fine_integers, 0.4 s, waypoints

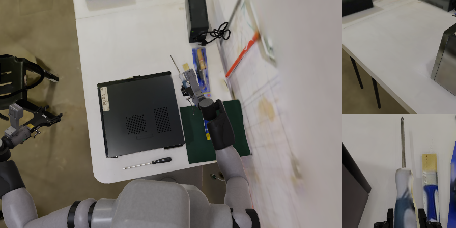R 543 -79 58, 61 31 -73, 45 -89 0, 34. L 360 531 148, 70 -40 -59, -48 -88 2, 70. Camera 167 -18 1154, 20 1 -98, 5 -100 0
54282,-7927,5841,-26919,-6377,-10712,3367,35995,53094,14805,25209,-6270,12774,7040

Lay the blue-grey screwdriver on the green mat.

52756,-9165,5806,-26985,-6152,-10899,0,35995,53094,14805,25209,-6270,12774,7040
